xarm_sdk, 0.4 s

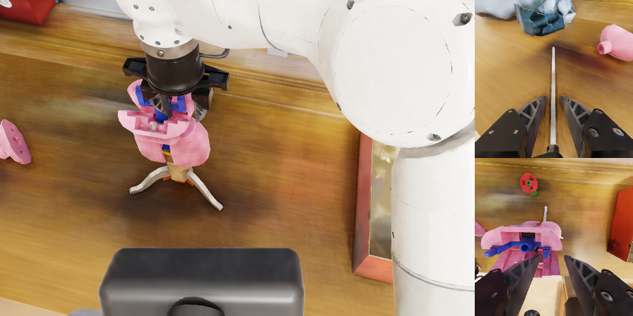R 391 74 289, -3 2 -100, -17 -98 -1, 45. L 300 592 12, 67 21 -71, 30 -95 1, 28. Camera 0 -25 854, 49 2 -87, 2 -100 -1
right.set_servo_cartesian([391.1, 74.3, 288.6, -179.3, 2.1, -9.9])
right.set_gripper_position(466)
left.set_servo_cartesian([299.7, 591.9, 12.2, 179.4, -44.8, 18.2])
left.set_gripper_position(287)

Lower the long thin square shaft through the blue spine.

right.set_servo_cartesian([391.1, 74.2, 288.6, -179.3, 2.1, -9.9])
right.set_gripper_position(474)
left.set_servo_cartesian([302.8, 593.1, 9.7, 179.3, -45.2, 18.3])
left.set_gripper_position(0)
